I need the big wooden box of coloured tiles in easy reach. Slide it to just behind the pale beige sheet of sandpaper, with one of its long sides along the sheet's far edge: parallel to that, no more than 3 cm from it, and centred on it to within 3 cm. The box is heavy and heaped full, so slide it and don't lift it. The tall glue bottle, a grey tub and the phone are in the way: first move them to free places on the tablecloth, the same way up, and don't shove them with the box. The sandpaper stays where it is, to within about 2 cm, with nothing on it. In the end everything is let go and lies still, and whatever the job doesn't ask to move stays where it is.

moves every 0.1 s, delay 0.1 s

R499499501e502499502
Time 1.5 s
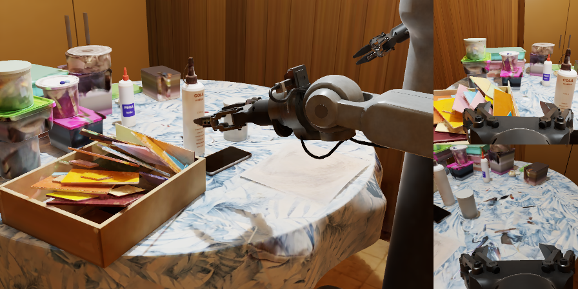C523 R600588611420558512515501599090e688568520 L490586487426527561563500577089e616565386

R497496505503498500500e507495508
R493491509505496499500e514489517
R488487512507494498500e520483526
R482483513509491498500e524477535
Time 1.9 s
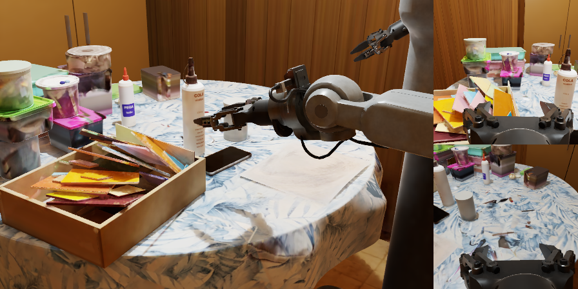C523 R596584615419557512511494599090e693564526 L490586487426527561563500577089e616565386

R476482512510489498500e526470542
R469481511510488499500e526462549
R462481506509487499500e523456554
R456484499507487499500e518450559
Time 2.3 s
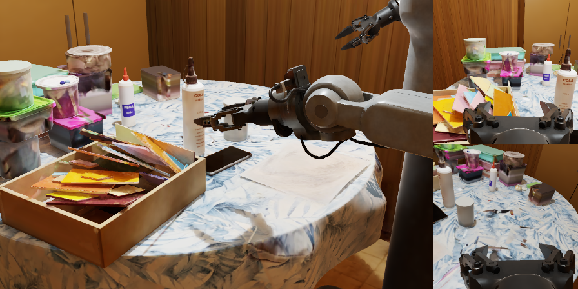C523 R583575620417555508496480598090e701550544 L490586487426527561563500577089e616565386

R451488492505486499500e510445563
R447495485503486499500e501441565
R445501479501487499500e491440566
R445509472499488498500e480440565
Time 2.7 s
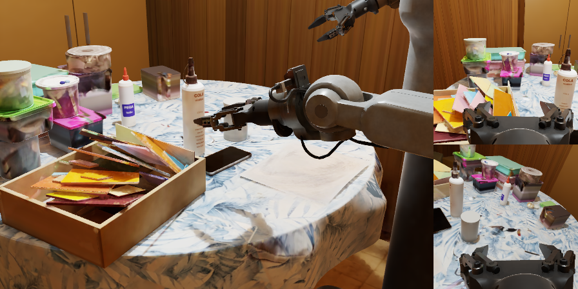C523 R561570616415552496481475595090e701529568 L490586487426527561563500577089e616565386

R447516468497490498500e469442562
R451524464495491497500e459447558
R456533462494493495500e451453553
R461538463493496494500e444459547
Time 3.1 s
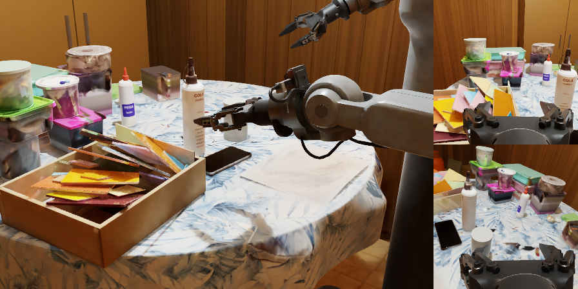C523 R540576604416552485472482594090e688509590 L490586487426527561563500577089e616565386

R467541463493497494500e441466540
R473545464494498493500e440474533
R479546467495500492500e441480527
R485543471496501492500e445485520
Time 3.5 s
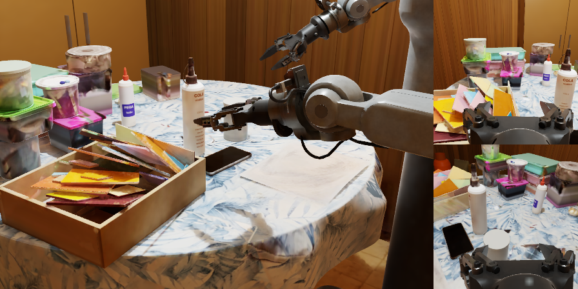C523 R529592591420557480472494596090e666498604 L490586487426527561563500577089e616565386

R489537475497501494500e452490514
R494533480498500494500e460494510
R498526485499500495500e470497506
R498515492e482499503
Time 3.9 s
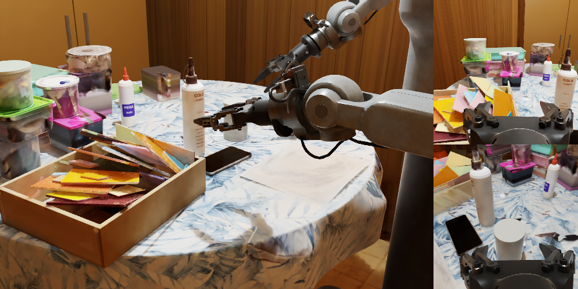C523 R525603584423561480474499596090e652494608 L490586487426527561563500577089e616565386

R500507496e492500501
R500503500
hold
hold
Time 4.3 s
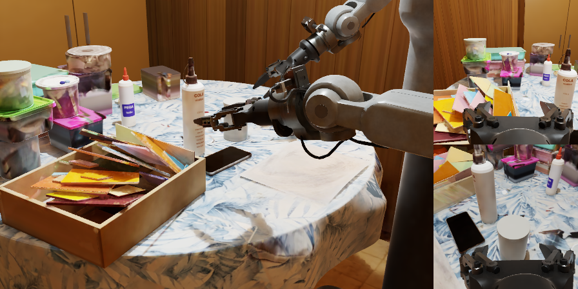C523 R525605582424562480473499596090e646494609 L490586487426527561563500577089e616565386

hold
R494506499
R487511497
R475520492
R467527490
R468528487
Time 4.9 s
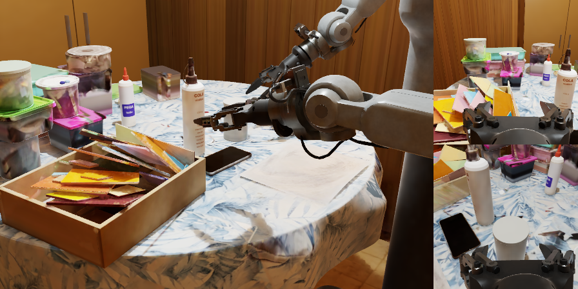C523 R516612581424562481475499597090e635496610 L490586487426527561563500577089e616565386

R472525488
R480517491
R487511494
R494506497500500500460
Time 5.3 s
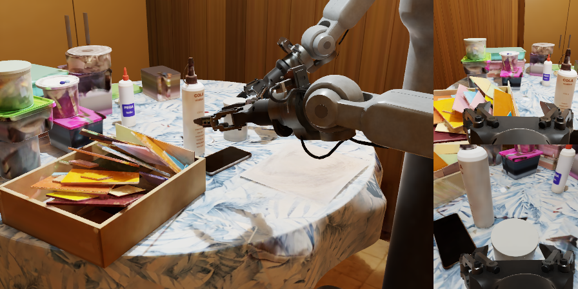C523 R508619578424562480474499596090e622500609 L490586487426527561563500577089e616565386

R497502499500500500460
R499500500500500500460
R499500500500500500460
R499499500500500500460
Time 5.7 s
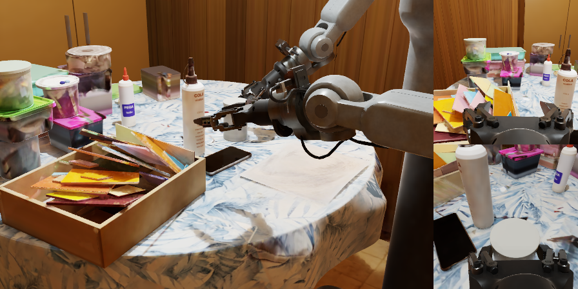C523 R507620578424562480474499597073e620501609 L490586487426527561563500577089e616565386

R499499500500500500460
R499493500
R500487500
R499478500
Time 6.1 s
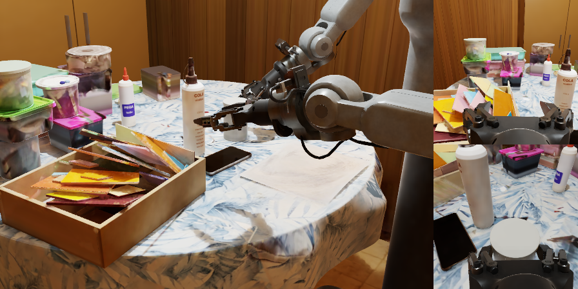C523 R507618578425563480474499596073e621500609 L490586487426527561563500577089e616565386

R499473500
R499478500
R499485501
R500493501
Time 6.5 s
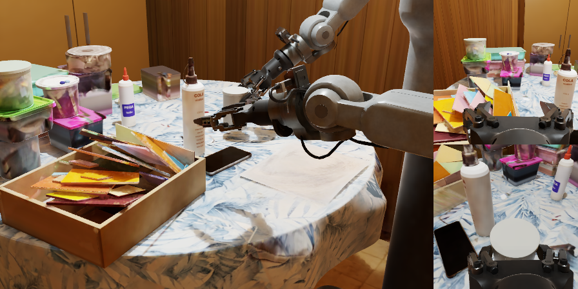C523 R507611578425563480474499596073e625497610 L490586487426527561563500577089e616565386

R500497500
hold
hold
R499499507500501500490
R498499515500502500490
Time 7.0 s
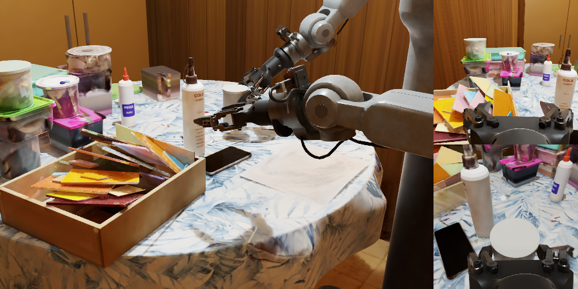C523 R507610578424562480474499597073e625496610 L490586487426527561563500577089e616565386

R494499532500505500490
R492498544501508500490
R489497556501510501490
R488498561500510501490
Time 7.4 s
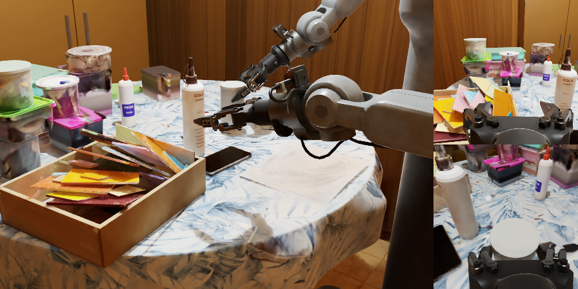C523 R504610591423563486482499598073e626496610 L490586487426527561563500577089e616565386

R488499565501510500490
R488499564501510500490
R487498562501510500490
R487499562501510500490
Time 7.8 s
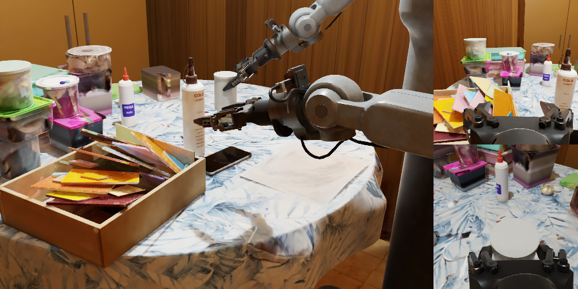C523 R500609616422562498496499600073e624498610 L490586487426527561563500577089e616565386

R487499561501510500490
R487500562501510500490
R489509552500508500490
R490518543500507500490
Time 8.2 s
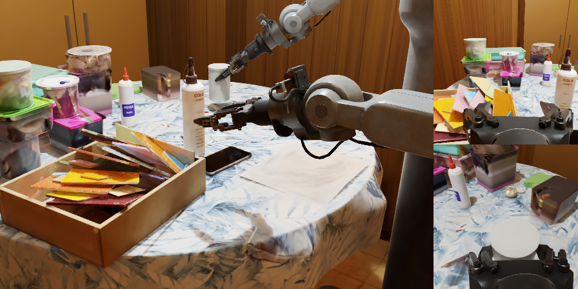C523 R494610644422562510512499599073e617502608 L490586487426527561563500577089e616565386

R495524522501504500490
R498523506
R499518499
R499512500
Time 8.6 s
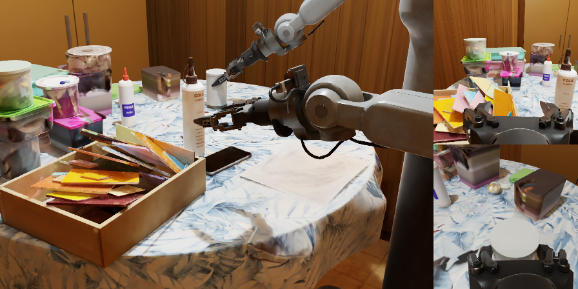C523 R493619649423563513516498599073e612508607 L490586487426527561563500577089e616565386

R499505500500500500518
R499501499500500500518
R499499500500500500515
R499499500500500500505
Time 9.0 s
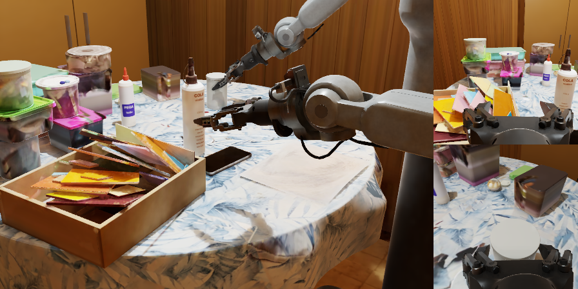C523 R493620649423562513516498599089e611510606 L490586487426527561563500577089e616565386

hold
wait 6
R506495499
R513490498
R528480498
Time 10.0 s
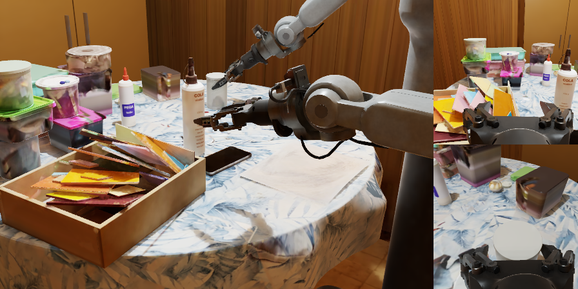C523 R494617648423562513515499599089e615507607 L490586487426527561563500577089e616565386

R539472497
R542465486499500501500
R541462474
R522472455499498503500
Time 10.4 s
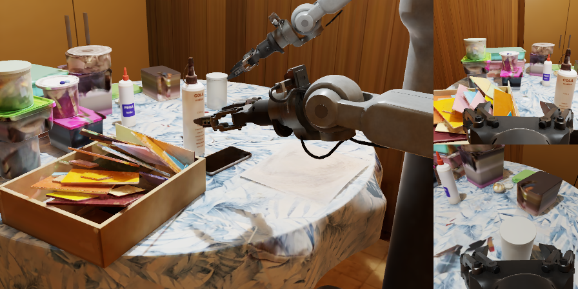C523 R507607643423563512514498599089e628499610 L490586487426527561563500577089e616565386

R503482442500497504500
R493490433500496503500
R490491431499496503500
R491493432499496503500
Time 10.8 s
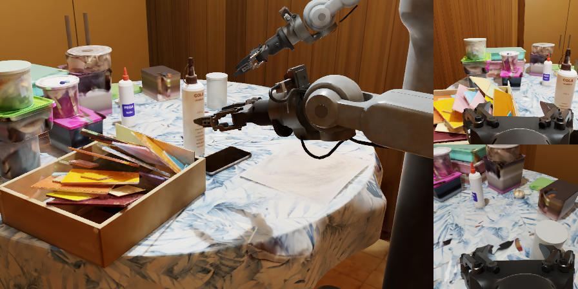C523 R509600618420559510511498599089e638495610 L490586487426527561563500577089e616565386

R490493432499496503500
R489493430499496503500
R490494428499495502500
R490495428500495502500
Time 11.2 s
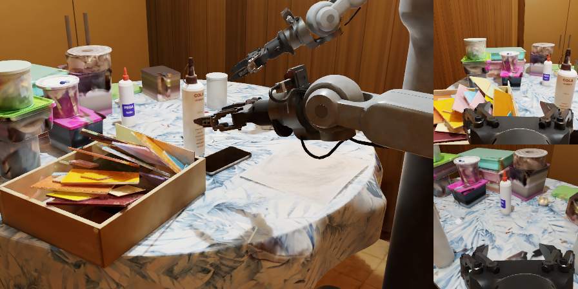C523 R505597596417556507508499600089e634495610 L490586487426527561563500577089e616565386

R489494429500495503500
R490495428499495502500
R491495429499495502500
R492495438499496502500
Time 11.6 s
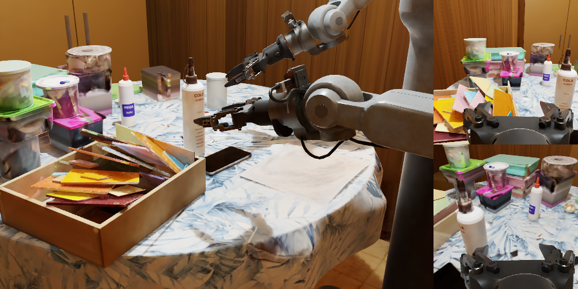C523 R500593567415552504503498600089e621497609 L490586487426527561563500577089e616565386

R494497447499496501500
R496499465499497501500
R498500478
R500501491
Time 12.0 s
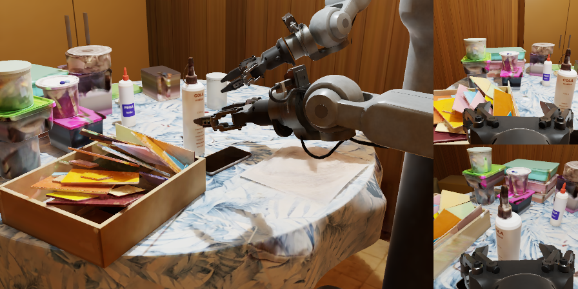C523 R498592552414551501500499600089e612499607 L490586487426527561563500577089e616565386

R501500495
hold
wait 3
R493505500
R485510500
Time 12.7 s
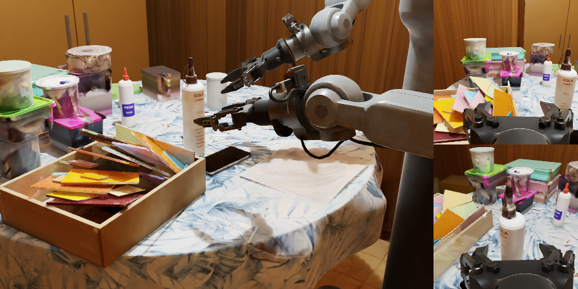C523 R498593551414551500500499600089e609500606 L490586487426527561563500577089e616565386

R471516500
R462521499
R462520499
R466519498
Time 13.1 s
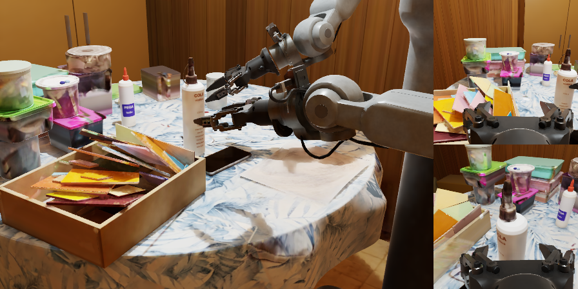C523 R485600552414551500500499600089e601504603 L490586487426527561563500577089e616565386

R476514499
R485509498
R493504499500500500460
R497501499500500500460
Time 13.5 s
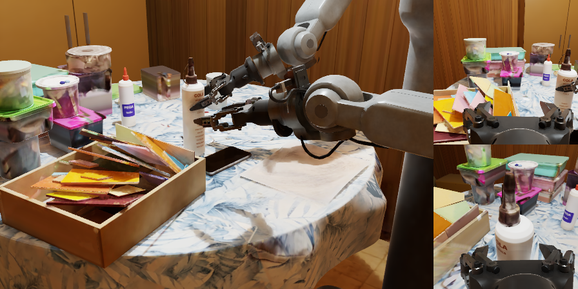C523 R478604551414551500500499600079e595507600 L490586487426527561563500577089e616565386

R499500500500500500460
R499500500500500500460
R499500500500500500460
R499500500500500500460
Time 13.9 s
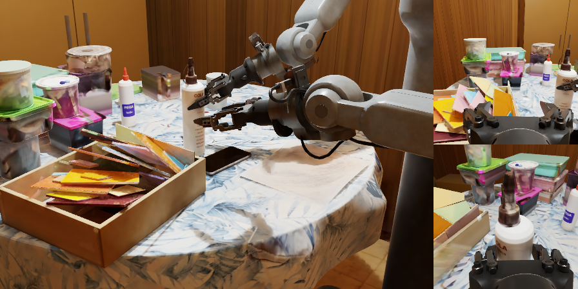C523 R478604551414551500500499600057e594507600 L490586487426527561563500577089e616565386

R499500500500500500460
R499494500
R500488500
R500478500
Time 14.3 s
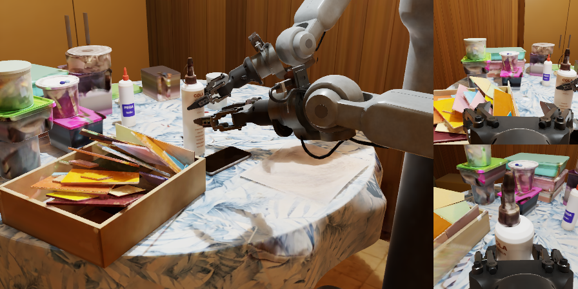C523 R478603551414551500500499600057e594506600 L490586487426527561563500577089e616565386

R498470502
R496474502
R497482502
R499491501
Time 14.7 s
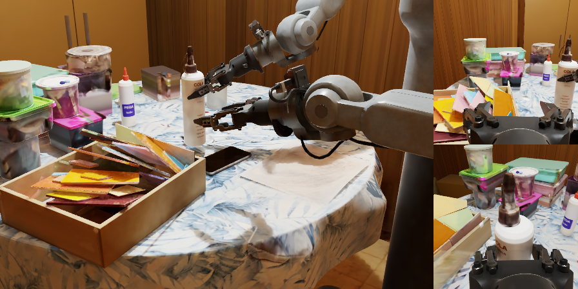C523 R478596551414552500499499600057e596502601 L490586487426527561563500577089e616565386

R499494501
R498495501
R498495501
R498495501
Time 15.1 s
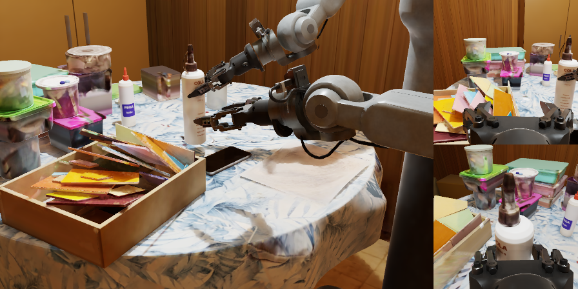C523 R478595551414551500499499600057e597502601 L490586487426527561563500577089e616565386

R499497501
R500498501
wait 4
R503500507
R507500514
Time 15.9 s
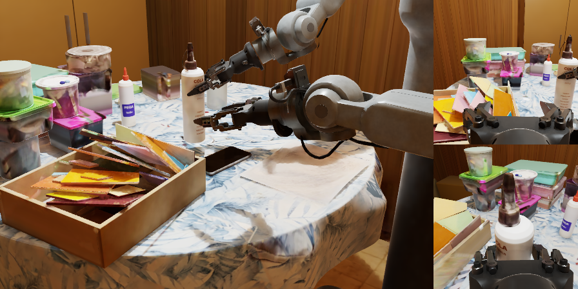C523 R478594552414551500499499600057e599501603 L490586487426527561563500577089e616565386

R516501531500502500490
R522501543
R528501556500504499490
R531500562500505500490
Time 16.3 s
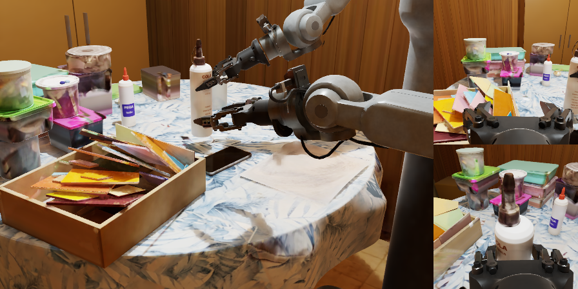C523 R485594566414551501501499600057e610499606 L490586487426527561563500577089e616565386

R533500564500505500490
R533501564500505499490
R533500565501505499490
R532500566501505500490
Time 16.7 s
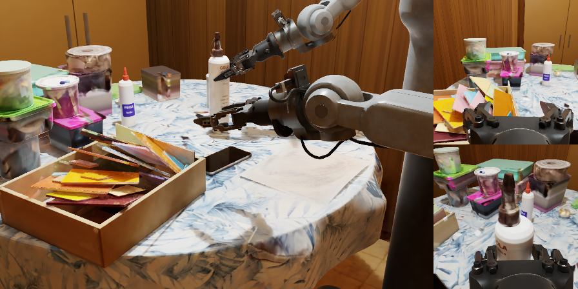C523 R498593589414551505505499600057e629497610 L490586487426527561563500577089e616565386

R533501566500505500490
R534501566500506500490
R533500566500506500490
R533501565500505499490
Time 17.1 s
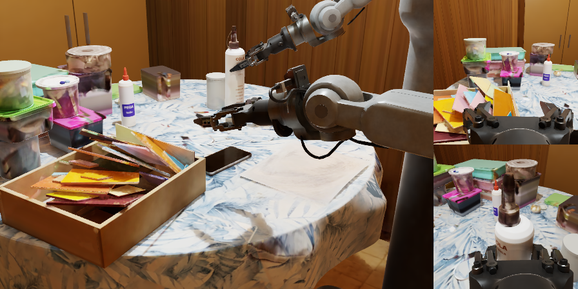C523 R510593613414551509510500599057e644496610 L490586487426527561563500577089e616565386

R530508559501505500490
R526516552501504500490
R517525529
R509527513
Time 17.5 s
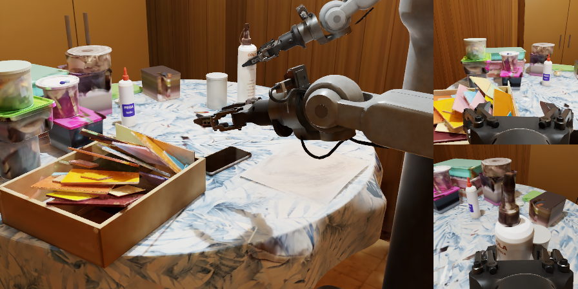C523 R519597633414550514515499599057e650497609 L490586487426527561563500577089e616565386

R503522500
R501516497
R501509499499500499534
R501505500499500499534
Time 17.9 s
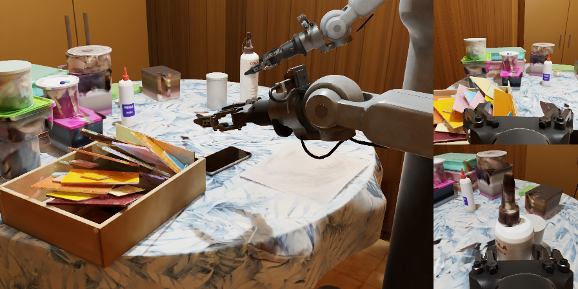C523 R519603632415550513515499599060e647499609 L490586487426527561563500577089e616565386

R501503500500500500529
R502504500500501500510
R502505499
R502505498
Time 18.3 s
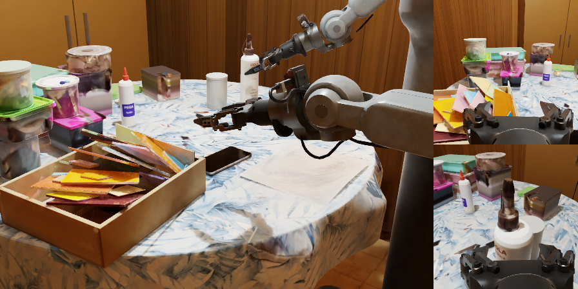C523 R519602633414550514516499599089e647499609 L490586487426527561563500577089e616565386

R502504498
R501503499
R501502499
hold
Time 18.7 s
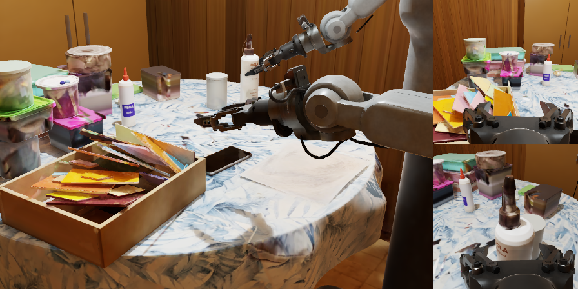C523 R519603632415550514516499599089e647499609 L490586487426527561563500577089e615565386

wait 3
R506497500 L500500503498503500500
R512494499 L501501506496505500500
R523486498 L501499512492510500500
R531480497 L502499518489515500500e451502477
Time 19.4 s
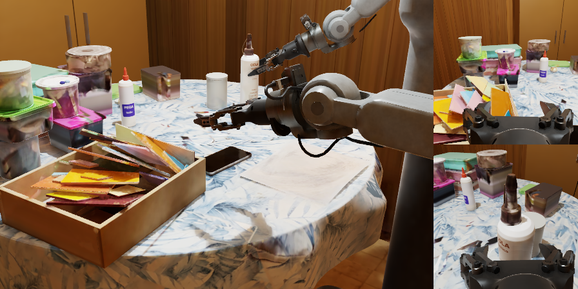C523 R524601631415551513515499599089e655499607 L492588489431533565570504572089e607565382

R540473498 L500497523486519501500e433501475
R546469498 L502499526484522500500
R547465501 L501499527484522500500
R546463504500502502500 L501501526483522500500
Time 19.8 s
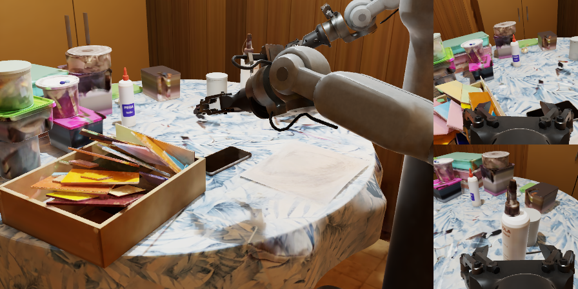C523 R541592628416553512514499599089e677501598 L493588499453549574588516545089e576561374

R537467506500502503500 L501503526483522500500e371439477
R530472507500503503500 L499507524482522501500
R519482504 L498514521481522502500
R511488503 L499516523481523501500
